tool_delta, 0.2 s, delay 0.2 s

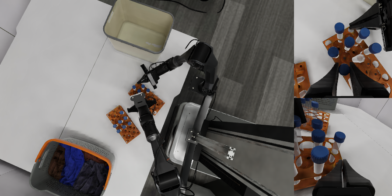R -34 962 216, -83 40 -38, -51 -28 81, 0. L -28 929 100, -17 84 51, 95 0 32, 20. Camera 1033, 1 99 12, 100 -1 0

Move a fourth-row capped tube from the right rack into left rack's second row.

R491495500502497502500 L523500464500500500492
